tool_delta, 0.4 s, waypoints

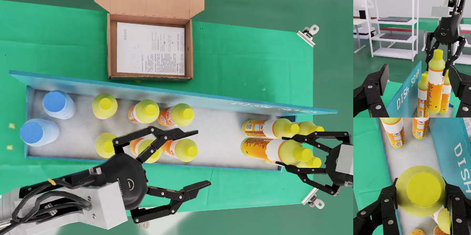R 392 564 -51, -52 84 16, 28 -1 96, 49. L 156 438 -47, 97 0 25, 25 1 -97, 75. Camera 889, 26 96 3, 96 -26 0

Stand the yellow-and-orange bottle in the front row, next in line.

R413489534498501505484 L500500500500500500501
